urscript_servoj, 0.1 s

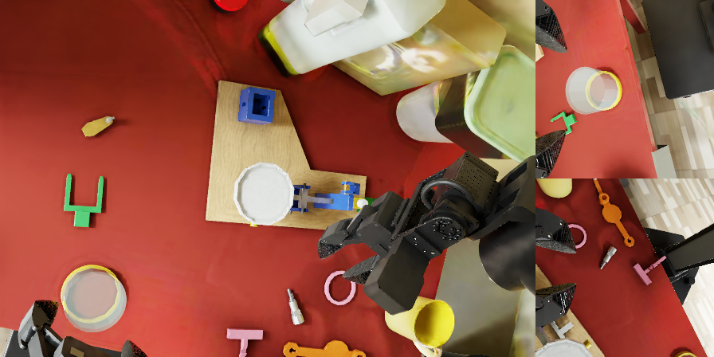R joints 81 -156 -64 -82 -25 -14 82, 378 -72 135, -40 -1 -91, 39 90 -19, 38. L joints 0 96 -23 -154 -51 -28 -61, 227 227 126, 25 -6 -97, 26 97 0, 92. Camera 366 336 868, 12 -35 -93, 28 -89 37
servoj([1.4051, -2.7218, -1.1120, -1.4381, -0.4450, -0.2498, 1.4283]) # right
rq_move(149) # right
servoj([-0.0078, 1.6679, -0.3939, -2.6884, -0.8916, -0.4939, -1.0720]) # left
rq_move(0) # left

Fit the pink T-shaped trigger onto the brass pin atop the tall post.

servoj([1.6171, -2.8055, -1.2485, -1.3557, -0.3422, -0.4547, 1.5235]) # right
rq_move(146) # right
rq_move(1) # left
